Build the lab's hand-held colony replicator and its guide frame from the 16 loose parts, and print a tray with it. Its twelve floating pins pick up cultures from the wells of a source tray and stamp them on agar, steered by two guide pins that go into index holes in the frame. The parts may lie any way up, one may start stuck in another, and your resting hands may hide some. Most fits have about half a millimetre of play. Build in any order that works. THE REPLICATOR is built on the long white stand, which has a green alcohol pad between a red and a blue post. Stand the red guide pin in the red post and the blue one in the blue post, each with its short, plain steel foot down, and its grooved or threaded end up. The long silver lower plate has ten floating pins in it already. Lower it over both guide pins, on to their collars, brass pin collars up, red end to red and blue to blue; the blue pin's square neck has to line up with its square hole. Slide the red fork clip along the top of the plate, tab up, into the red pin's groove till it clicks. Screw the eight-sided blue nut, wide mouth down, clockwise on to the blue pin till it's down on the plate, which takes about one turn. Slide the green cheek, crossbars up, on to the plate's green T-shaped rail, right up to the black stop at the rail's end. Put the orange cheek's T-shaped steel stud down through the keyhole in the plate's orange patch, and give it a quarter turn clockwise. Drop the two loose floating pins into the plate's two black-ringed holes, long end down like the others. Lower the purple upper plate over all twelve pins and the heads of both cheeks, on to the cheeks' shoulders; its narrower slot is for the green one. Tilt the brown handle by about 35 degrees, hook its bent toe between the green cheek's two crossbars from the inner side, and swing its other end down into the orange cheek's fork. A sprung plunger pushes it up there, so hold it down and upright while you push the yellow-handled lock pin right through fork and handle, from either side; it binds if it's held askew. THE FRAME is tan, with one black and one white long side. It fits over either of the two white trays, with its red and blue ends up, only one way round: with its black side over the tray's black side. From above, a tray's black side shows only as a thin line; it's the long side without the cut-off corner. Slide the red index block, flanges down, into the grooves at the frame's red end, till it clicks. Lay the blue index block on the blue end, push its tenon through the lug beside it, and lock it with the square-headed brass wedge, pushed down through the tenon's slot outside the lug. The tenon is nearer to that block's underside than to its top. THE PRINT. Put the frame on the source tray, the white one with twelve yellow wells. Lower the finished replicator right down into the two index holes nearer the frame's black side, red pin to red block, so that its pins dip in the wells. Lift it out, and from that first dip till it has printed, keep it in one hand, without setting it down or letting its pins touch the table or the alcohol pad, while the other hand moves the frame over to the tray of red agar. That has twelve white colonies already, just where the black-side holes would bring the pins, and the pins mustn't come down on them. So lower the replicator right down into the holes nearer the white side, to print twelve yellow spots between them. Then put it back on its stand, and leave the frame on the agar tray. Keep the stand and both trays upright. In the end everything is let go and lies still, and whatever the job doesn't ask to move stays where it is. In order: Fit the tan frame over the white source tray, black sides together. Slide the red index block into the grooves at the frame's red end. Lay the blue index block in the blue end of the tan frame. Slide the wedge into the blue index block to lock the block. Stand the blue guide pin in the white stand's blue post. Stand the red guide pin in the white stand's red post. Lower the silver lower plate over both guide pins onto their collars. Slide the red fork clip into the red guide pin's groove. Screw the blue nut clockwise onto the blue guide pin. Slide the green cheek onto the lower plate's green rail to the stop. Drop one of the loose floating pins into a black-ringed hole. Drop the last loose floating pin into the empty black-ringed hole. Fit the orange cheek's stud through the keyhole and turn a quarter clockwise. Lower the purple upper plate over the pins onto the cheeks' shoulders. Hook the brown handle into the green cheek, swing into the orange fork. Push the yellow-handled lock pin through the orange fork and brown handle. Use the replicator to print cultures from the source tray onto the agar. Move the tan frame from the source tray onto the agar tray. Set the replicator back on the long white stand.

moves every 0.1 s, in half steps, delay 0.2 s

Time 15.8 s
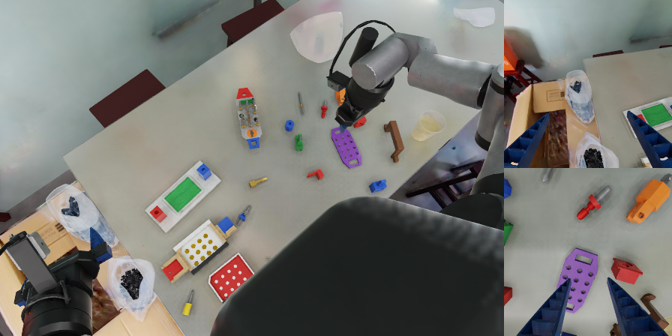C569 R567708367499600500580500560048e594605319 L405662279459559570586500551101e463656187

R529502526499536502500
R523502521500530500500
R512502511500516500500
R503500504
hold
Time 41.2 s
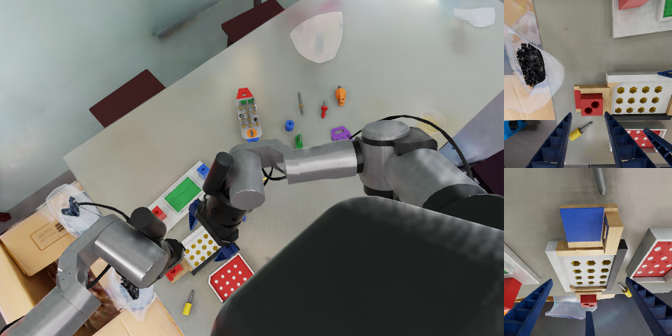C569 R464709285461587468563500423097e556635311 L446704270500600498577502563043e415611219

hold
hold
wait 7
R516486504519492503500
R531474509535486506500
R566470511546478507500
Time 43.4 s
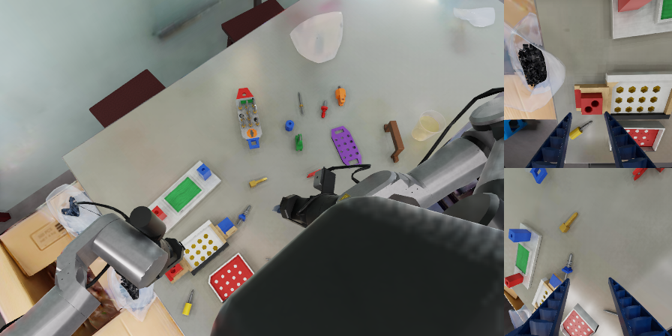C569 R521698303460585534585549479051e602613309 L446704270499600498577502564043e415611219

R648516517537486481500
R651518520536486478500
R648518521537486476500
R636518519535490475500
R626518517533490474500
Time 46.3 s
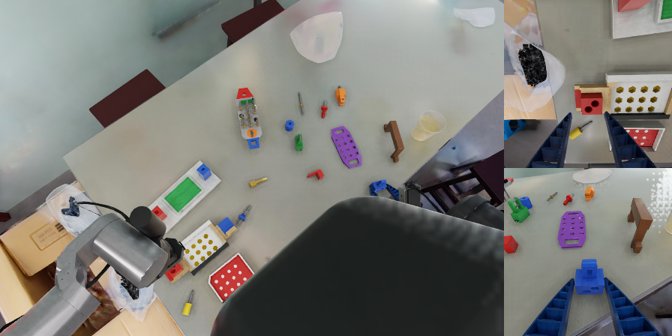C569 R583716324478550584597500525036e615620286 L446704270499600498577502564043e415611219

R499500502500500500488
R500500500500500500488
R500486500
R500474500
R502470501
R503474499
R504484500
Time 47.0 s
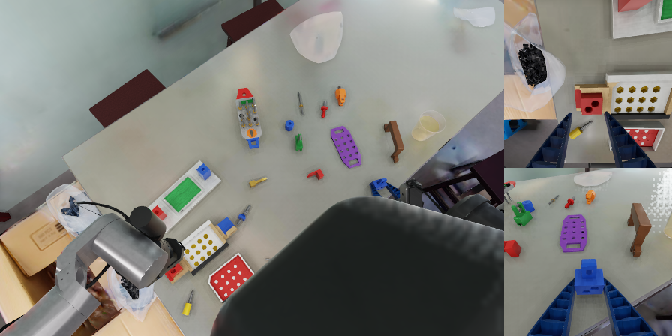C569 R582713324477550584597501526034e615618287 L446704270499600498577502564043e415611219

R504494500
hold
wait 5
R496476500496504507490
R490454497491508513490
R453458492476522530490
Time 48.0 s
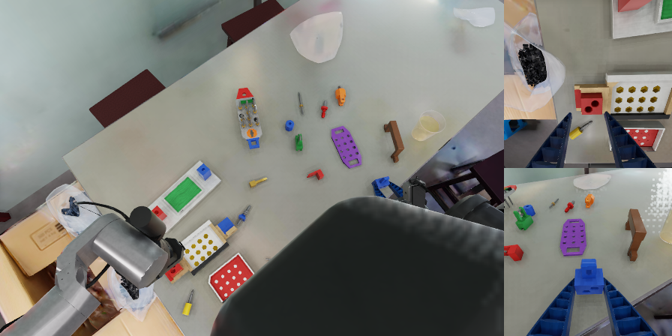C569 R583710324478550584597501525034e616615288 L446704270499600498577502564043e415611219

R416474484463534546490
R383484483457540554490
R378488485456544552490
R370486486457548550490
R369488485457550550490
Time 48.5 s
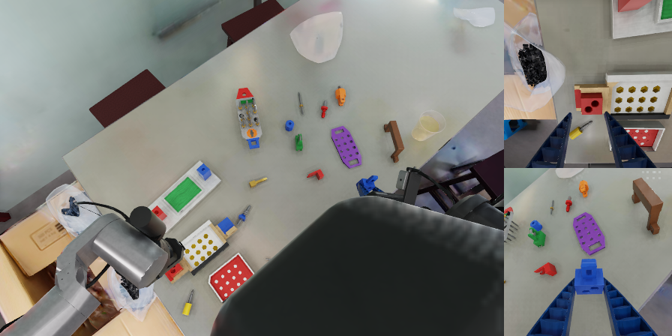C569 R567704320481566573593536492034e616609294 L446704270499600498577502564043e415611219

R364488485460556549490
R364486485461560545490e457584492
R357488486465564547490e443606476
R355490485467568548490
R355496485470570550490
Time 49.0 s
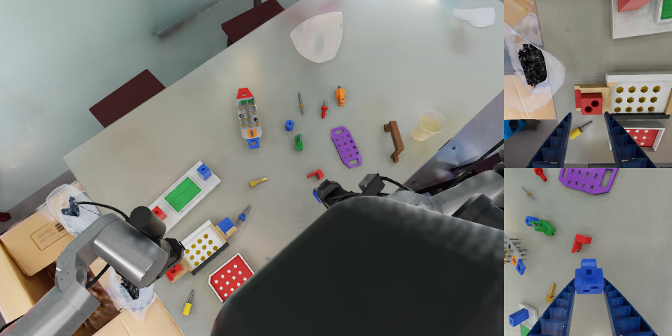C569 R533702314483584551548552429034e605625293 L446704270499600498577502564043e415611219

R357498486475572550490
R363504482476570548490
R364504481477570549490
R377504482478566543490e393558415
R384504482477558540490e398540426
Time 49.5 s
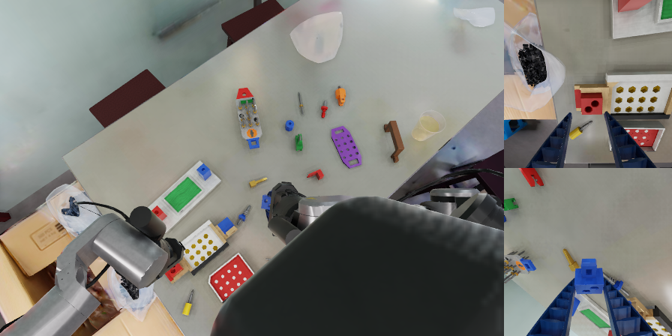C569 R502703310476587543479539410034e585647282 L446704270499600498577502564043e415611219

R400506485478552534490
R412506487481546529490
R431514490484536523490
R448524492486528518490e466500510
R474530498493518510490e488498532
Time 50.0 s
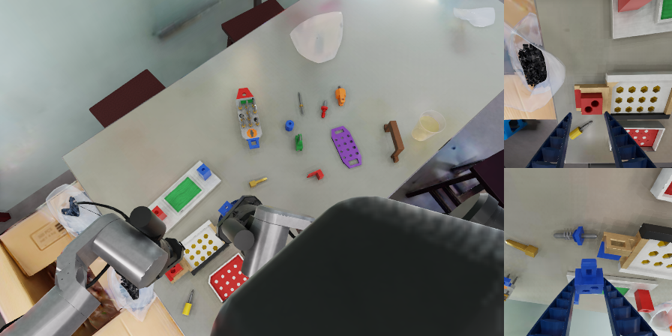C569 R477704306470586540431509428034e564656267 L446704270499600498577502564043e415611219

R487528503497506505490
R497518501
R500506500
hold
hold
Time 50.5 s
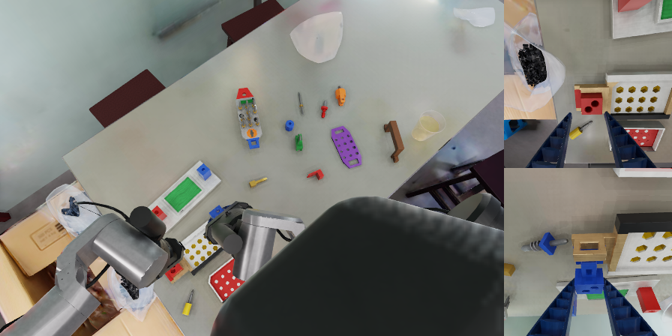C569 R472710305468587539422500437034e560656268 L446704270499600498577502564043e415611219

L503502504502478496500
L507504508505456494500
L511506510505438489500
L513508509506426488500
L515510510505420487540
L515510510504420484540
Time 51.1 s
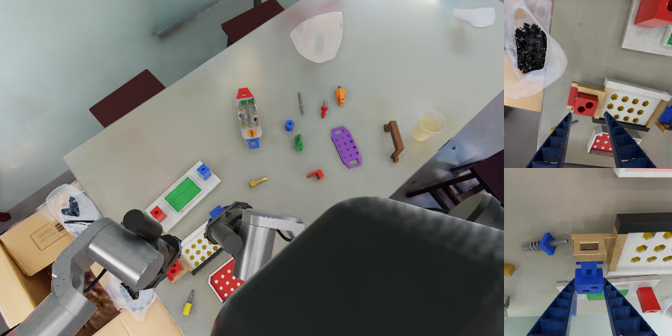C569 R472710305468587539422500437034e560656268 L448704272505600502550496587043e415613216

L514508512502422483540
L513508509500422482524
L515508510498430481512
L513508509497436483500
L510508507498446486500
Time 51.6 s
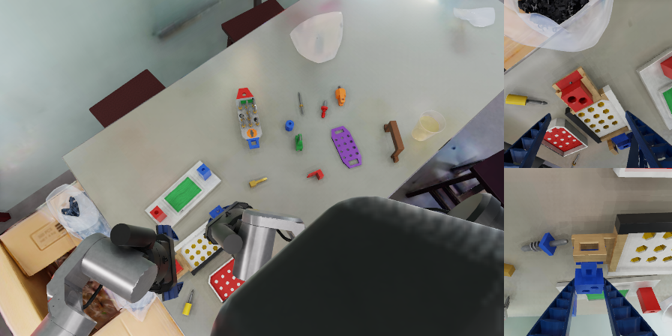C569 R472710305468587539422500437034e560656268 L452706275515598510479493597099e415619209

L511506505498456486500
L507504504496466489500
L504504504497472492500
L503502504500486496500
L500502500
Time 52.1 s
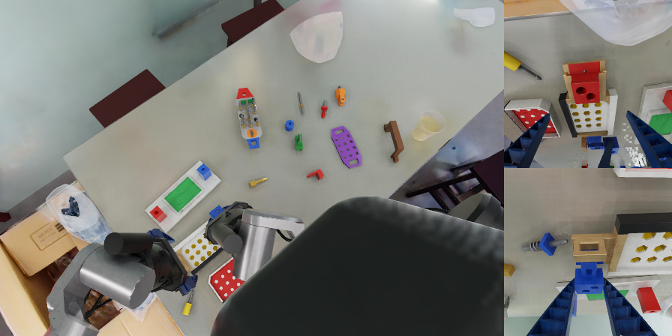C569 R472710305468587539422500437034e560656268 L454708276521597515440500580100e417624204

hold
hold
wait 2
L502516505
L507532508
L509538505
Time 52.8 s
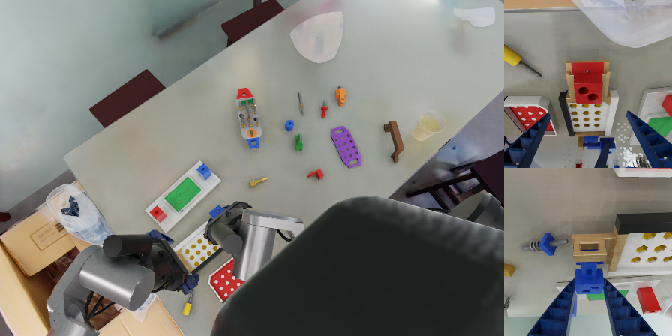C569 R472710305468587539422500437034e560656268 L454708277521596516437501578100e418625204

L508532502
L504526500
L506524501
L504516497499500502474
L504506497500500500474
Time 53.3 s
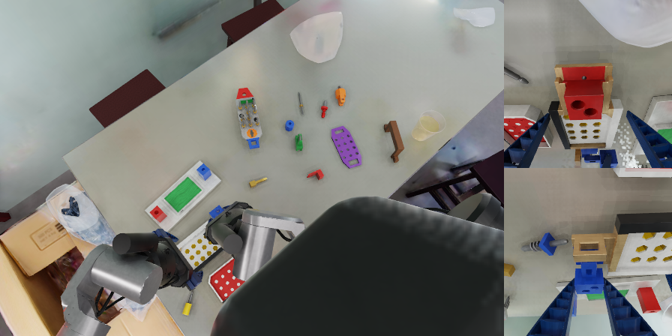C569 R472710305468587539422500437034e560656268 L456715279521596517437501577100e420628205

L502502496500500500484
L501502498498500499488
L501502498498500499488
L501502498500500500488
hold
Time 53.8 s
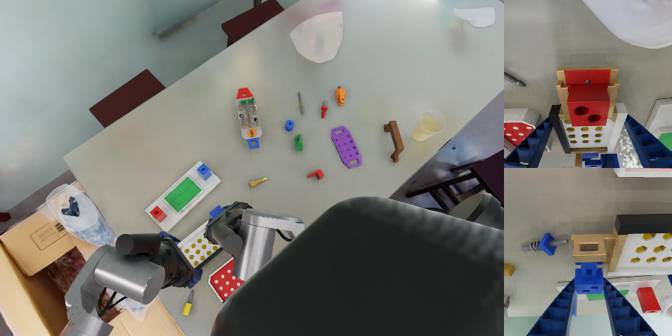C569 R472710305468587539422500437034e560656268 L456716279521596517437500578086e421629206

hold
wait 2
R500502500
R503502499501502498490
R504502496
R505504491e503498520
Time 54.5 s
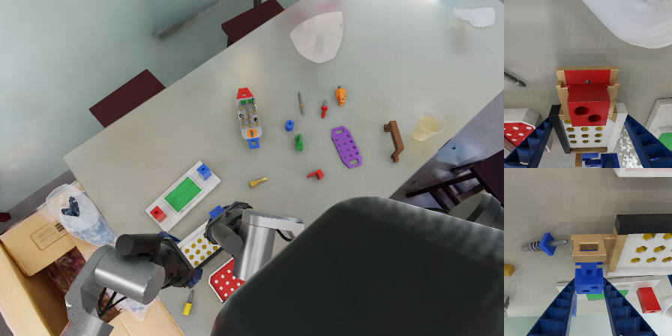C569 R472710306468586539422500437034e560655269 L456716279521596517437500578086e421629206

R503504495e506498523
R502502501
hold
hold
hold
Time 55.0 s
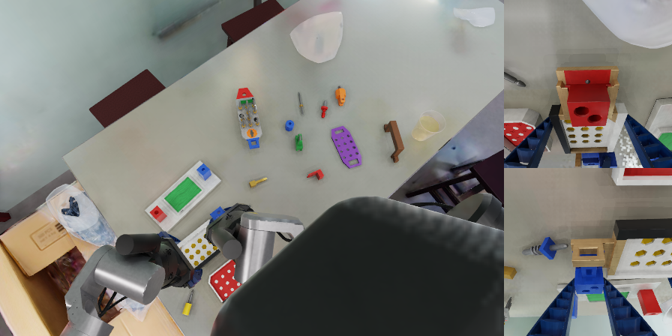C569 R473711305469587539422500438034e561655270 L456716279521596517437500578086e421629206

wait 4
R498500499
R502500496
R503500495
R504500493
R504504496
R506508496
R507506495
R508504493
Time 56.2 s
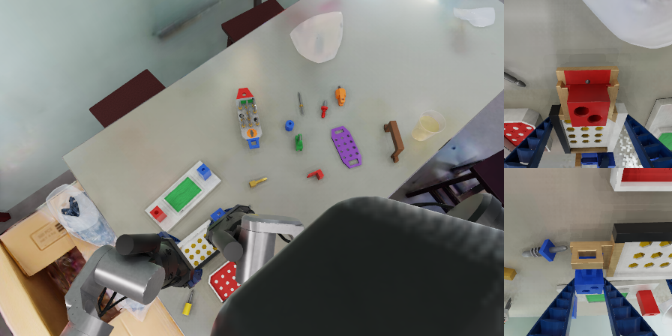C569 R473711304469586540422500438034e561655270 L456716279521596517437500578086e421629206

R509502491
R508502493
R508504493
R505504494
R504504496
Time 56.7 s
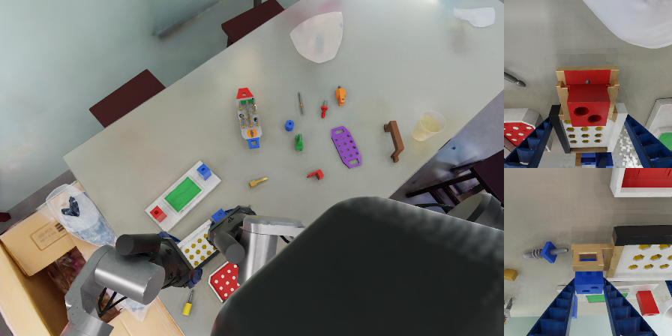C569 R474711303469586540422500438034e562655270 L456716279521596517437500578086e421629206

R504504496
R504504496
R500500500
hold
hold
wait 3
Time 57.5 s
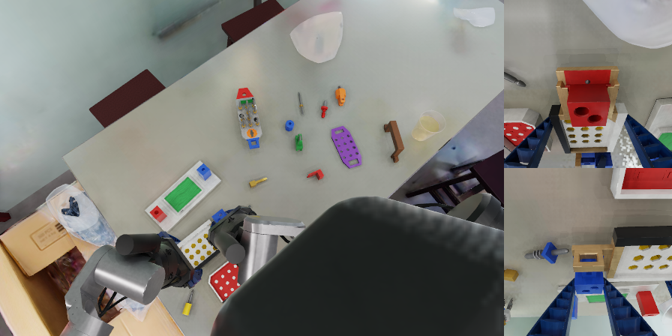C569 R474711303469587539422500438034e562655270 L456716279521596517437500578086e421629206

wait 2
R501500498501500503490
hold
R505500494
R509500487
R511504483
R513504484
R513504484
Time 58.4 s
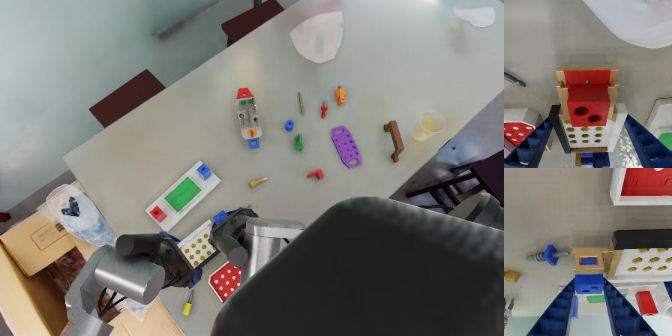C569 R475711302468586540422500438034e564655269 L456716279521596517437500578086e421629206

R513504484
R509504487
R508504488
R508502488
R508502488
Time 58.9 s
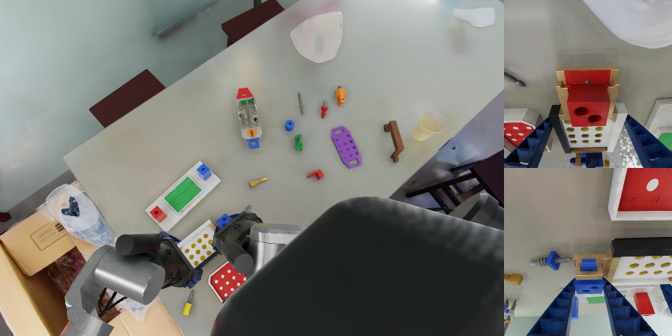C569 R477711300468586540422500438034e566655267 L456716279521596517437500578086e421629206

R508502488
R508502488
R507502490
R506502492
R504504493
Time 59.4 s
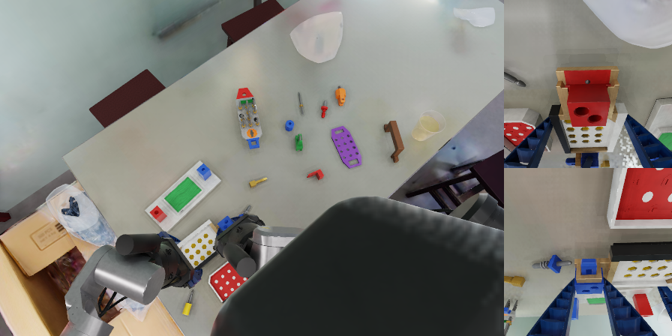C569 R478711298468586540422500438034e567655267 L456716279521596517437500578086e421629206

R503506495
R503510495
R500500500
hold
hold
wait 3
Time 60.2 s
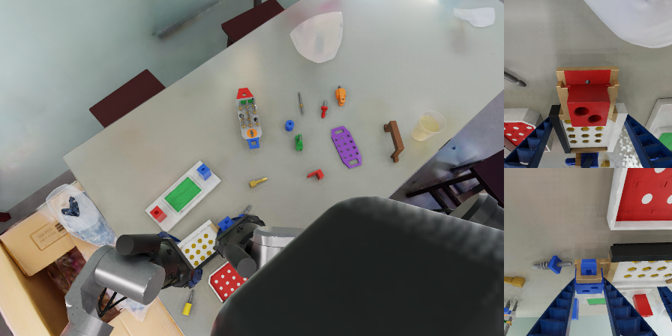C569 R478711298468586540422500438034e567655267 L456716279521596517437500578086e421629206

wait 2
R501498498500500500514 L499502497498500499514
R501498498500500500512 L498502499498500499512
R501494498502500501509 L498496499500500500509
R502488496 L500488500
R507476490 L495474497
R509466487 L491464495
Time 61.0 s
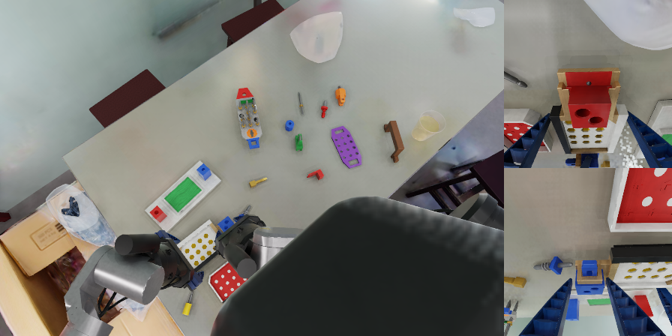C569 R479710298469586540422500438045e567655266 L456716278521596517437501577097e420628205

R509466487 L490464497
R508468488 L492468498
R504482496 L496480500
R500492500 L497492501
L497498501
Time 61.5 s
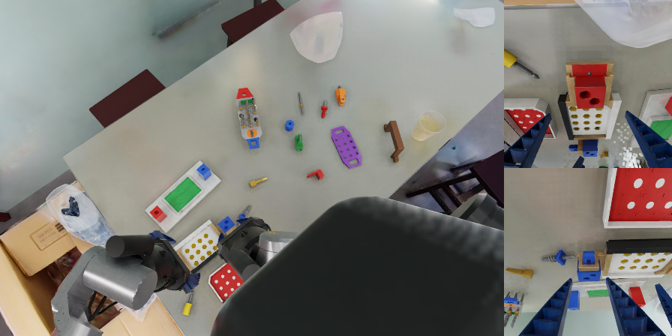C569 R481704295469586540422500438045e568655265 L455709277521596517437501577097e418626204

L497498501
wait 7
R504500506496482498500
R507500513496464496500
R523490548496448496500
R533484568495436497500
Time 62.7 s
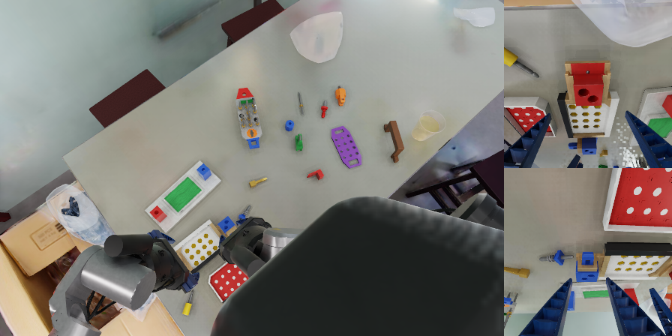C569 R481704294466587535428500430045e572653269 L455709277521596517437500578097e418625204

R545480601500434500485
R551482611503434504485
R555494613504440506491
R554504606504444506500
R547514593503450508500
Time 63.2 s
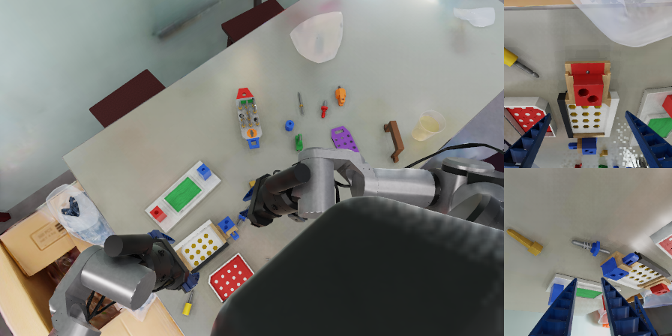C569 R490702310452588505482496402031e589638296 L455709277521596517437500578097e418625204

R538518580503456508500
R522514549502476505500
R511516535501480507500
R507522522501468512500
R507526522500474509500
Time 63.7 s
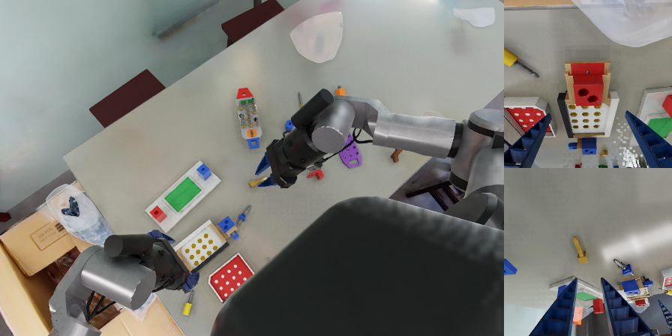C569 R499705326447583485525499403030e592624309 L455709277521596517437500578097e418625204

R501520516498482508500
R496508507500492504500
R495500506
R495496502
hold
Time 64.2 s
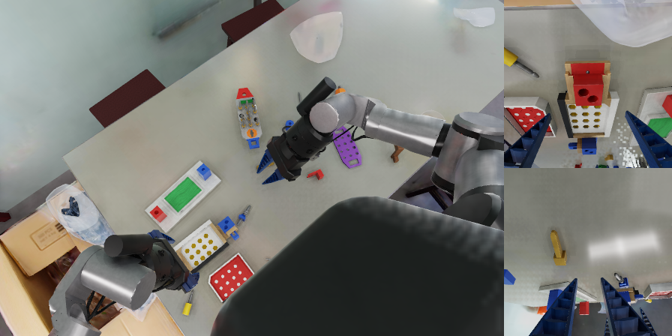C569 R501710329446581477539501408030e588627310 L455709277521596517437500578097e418625204

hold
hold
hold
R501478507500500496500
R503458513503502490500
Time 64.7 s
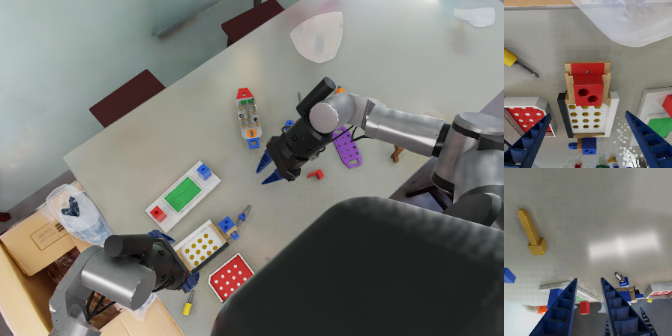C569 R501710329445581478539501408030e588627310 L455709277521596517437500578097e418625204

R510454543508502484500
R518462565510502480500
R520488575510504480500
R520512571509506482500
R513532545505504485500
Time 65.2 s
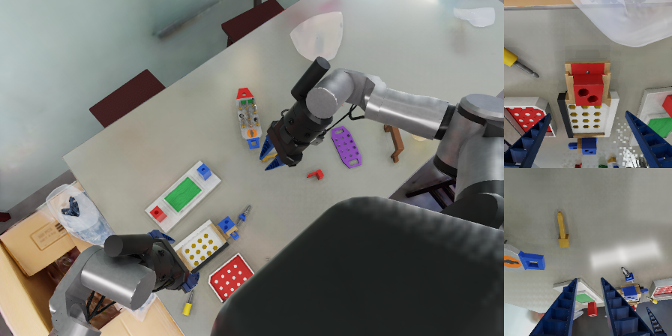C569 R504702340457589484537501407030e586621315 L455709277521596517437500578097e418625204

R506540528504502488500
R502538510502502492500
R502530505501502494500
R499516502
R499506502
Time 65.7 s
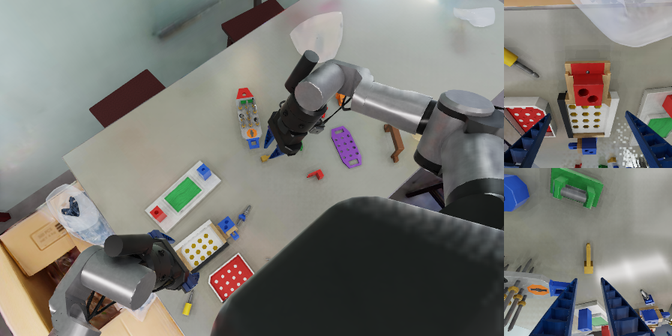C569 R507709347465593488534501406030e579622317 L455709277521596517437500578097e418625204

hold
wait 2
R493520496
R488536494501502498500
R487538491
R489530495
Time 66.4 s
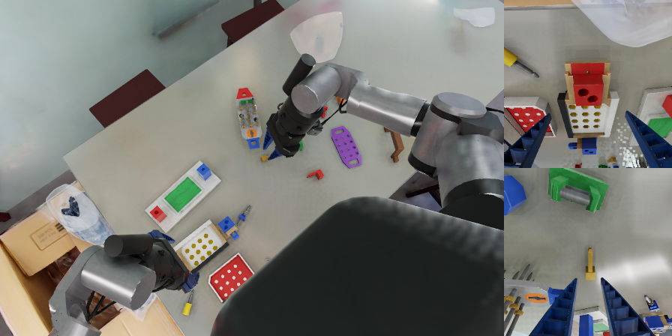C569 R506713347466593488534501406030e577624317 L455709277521596517437500578097e418625204

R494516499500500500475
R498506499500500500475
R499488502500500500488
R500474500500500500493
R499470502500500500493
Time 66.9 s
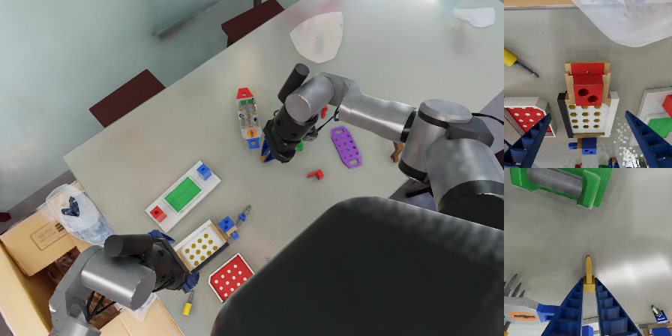C569 R504718346466593488533500406014e574627316 L455709277521596517437500578097e418625204

R502474501500500500493
R503486499
R501494498
hold
hold
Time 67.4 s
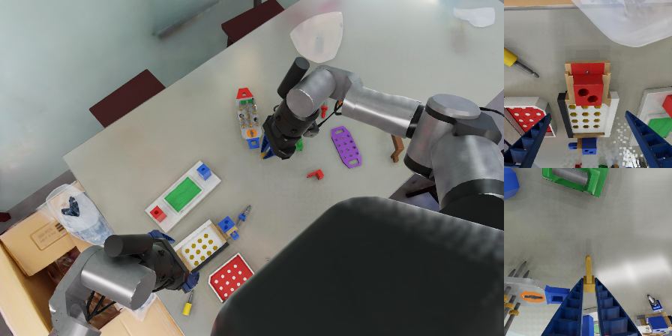C569 R504713347466593489533501406014e576625317 L455709277521596517437500578097e418625204

hold
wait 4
R486486488504502509490
R470472476507504517490
R454456459511504528490 L496476507504492493500
R442446451512506533490 L490452515507484486500
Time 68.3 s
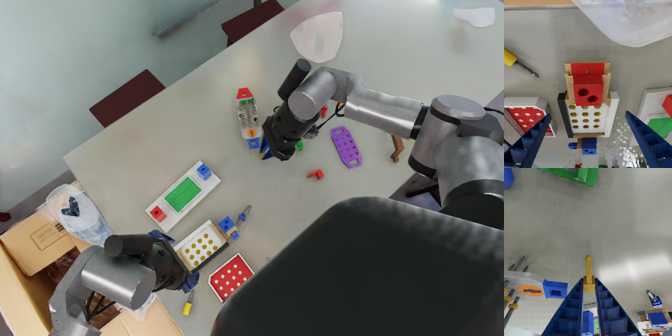C569 R502711345462592491532503405014e579625316 L455709277521596517437500578097e417625203

R432436439514506539490 L484422528514476478500
R426430433517506542490 L481406533514472471500
R423426427518508545490 L475390537515468465460
R420426424516508544490 L471380539515466461460
R420426424516508544490 L472386537514468463460
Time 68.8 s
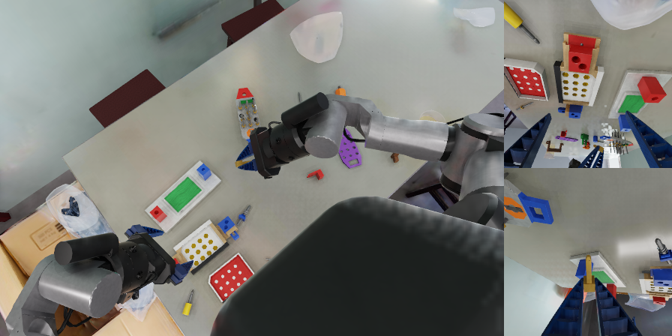C569 R485695333434575506520526405014e591628306 L451692282535589529425508565090e414621197

R422426429516508544490 L473396536511472465465
R430432435512508542490 L478412529507476468477
R435438442511510537490 L479420528506480470490
R443446449509508531490 L484436519506484474500
R447450451508506529490 L485446517504486479500
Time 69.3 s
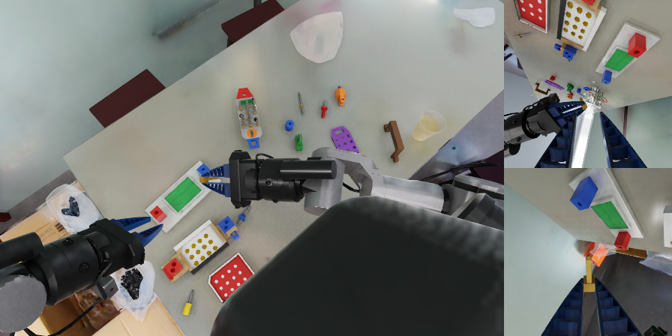C569 R464675316412541523498545411014e590644283 L446663292552570549417531546029e412616190

R458460463508506524490 L489460512502490483500
R463468466505504521490 L492468512502494487500
R474480476506504514490 L509496518501496494500
R479484480504502511490 L523520525
R488494489 L529528523
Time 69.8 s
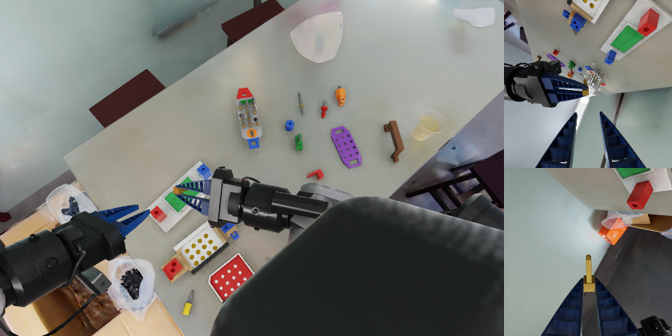C569 R454664307407521529485550415014e584651268 L443654296557561555418540539029e412616190

R494500495 L523524521
L513514513
L506506505
hold
hold
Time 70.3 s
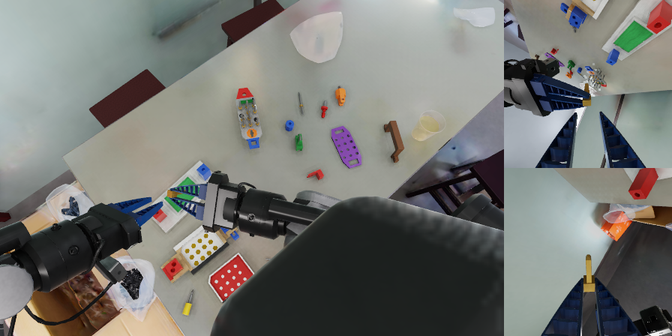C569 R453664305406519529483549415014e582652265 L448658300557561555418541540029e413619194

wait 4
L510510507
L519520516
L525524517
L522522518
L519518516
L516514513
